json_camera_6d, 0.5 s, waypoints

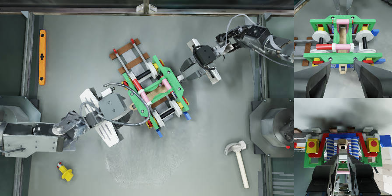R 112 -68 772, -74 51 44, 51 85 -11, 15. L -61 24 656, 60 -27 75, 52 85 -10, 33. Camera 845, 1 -13 -99
{"right": {"position": [0.112, -0.068, 0.772], "rotation": [0.430, -0.138, 0.892, 0.511, 0.852, -0.115], "gripper": 0.015}, "left": {"position": [-0.061, 0.024, 0.656], "rotation": [0.612, -0.448, -0.651, 0.516, 0.850, -0.100], "gripper": 0.033}}

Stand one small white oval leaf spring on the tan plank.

{"right": {"position": [0.112, -0.067, 0.782], "rotation": [0.430, -0.141, 0.892, 0.512, 0.852, -0.112], "gripper": 0.000}, "left": {"position": [-0.061, 0.023, 0.657], "rotation": [0.609, -0.455, -0.650, 0.523, 0.846, -0.103], "gripper": 0.033}}
